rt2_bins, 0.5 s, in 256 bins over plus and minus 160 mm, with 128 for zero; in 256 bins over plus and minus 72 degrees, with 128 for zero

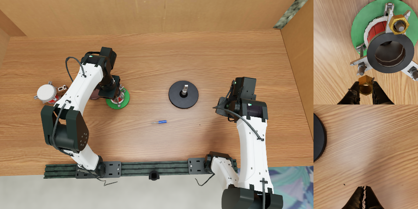R 223 -304 174, 31 -10 -95, -34 -94 -1, 0. L 322 171 126, -7 -4 -100, 97 -22 -6, 15. Camera 4 -19 907, 32 0 -95, -3 -100 -1

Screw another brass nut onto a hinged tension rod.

0 128 128 128 128 128 128 255 128 128 127 128 128 128 255
